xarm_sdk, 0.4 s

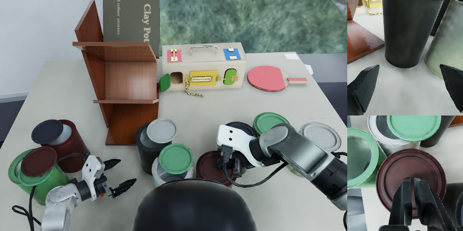R 296 -79 155, 11 65 -75, 98 -19 -2, 6. L 320 170 74, 61 -75 -26, -75 -65 11, 81. Camera 7 7 674, 65 4 -76, 3 -100 -3
right.set_servo_cartesian([295.6, -79.4, 155.1, -178.7, -41.0, 78.2])
right.set_gripper_position(64)
left.set_servo_cartesian([320.2, 169.7, 73.8, 157.9, -73.6, -27.8])
left.set_gripper_position(850)

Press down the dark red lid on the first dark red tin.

right.set_servo_cartesian([294.9, -88.0, 141.8, -178.7, -40.1, 78.0])
right.set_gripper_position(59)
left.set_servo_cartesian([320.2, 169.9, 73.8, 158.0, -73.6, -27.9])
